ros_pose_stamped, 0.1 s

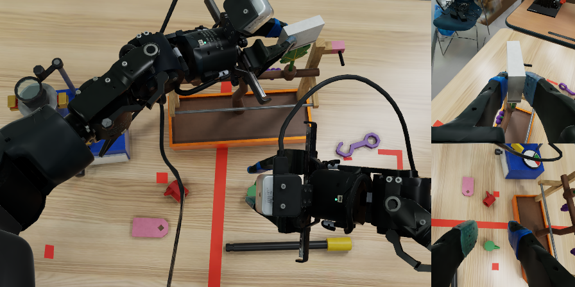R 234 -51 235, 21 76 -61, 95 0 32, 29. L 428 -89 283, 45 -83 -32, -88 -48 1, 15. Camera 54 -15 910, 33 2 -94, 6 -100 0
right_pose: {position: {x: 0.2342, y: -0.0512, z: 0.2352}, orientation: {x: -0.584, y: -0.681, z: -0.399, w: 0.188}}
right_gripper: {position: 0.0285}
left_pose: {position: {x: 0.4278, y: -0.0894, z: 0.2832}, orientation: {x: 0.700, y: -0.413, z: 0.497, w: 0.302}}
left_gripper: {position: 0.0146}

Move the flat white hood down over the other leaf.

right_pose: {position: {x: 0.2342, y: -0.0512, z: 0.2351}, orientation: {x: -0.585, y: -0.681, z: -0.399, w: 0.188}}
right_gripper: {position: 0.0291}
left_pose: {position: {x: 0.4274, y: -0.0920, z: 0.2770}, orientation: {x: 0.697, y: -0.417, z: 0.496, w: 0.306}}
left_gripper: {position: 0.0000}
